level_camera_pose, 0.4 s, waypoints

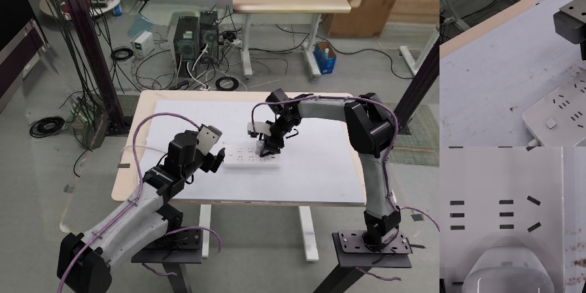R 160 844 715, -43 90 2, 4 -1 100, 62. L -26 691 603, 43 32 84, 82 24 -51, 85. Camera 914, 0 76 65, 100 0 0
R540711429457590502504499600062 L493673401543532584582524449085

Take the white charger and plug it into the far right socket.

R542701429457590502504500600068 L494673401543531584582525449085
